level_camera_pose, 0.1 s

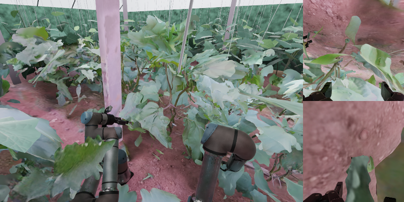R 367 1017 994, -30 75 58, -61 -62 49, 63. L -206 659 973, 62 48 61, -74 11 66, 88. Camera 1079, 0 45 89, 100 0 0
R592754499470575558439438549063 L448665493562548561426511566088

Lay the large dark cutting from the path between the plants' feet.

R599754514481570569447434553062
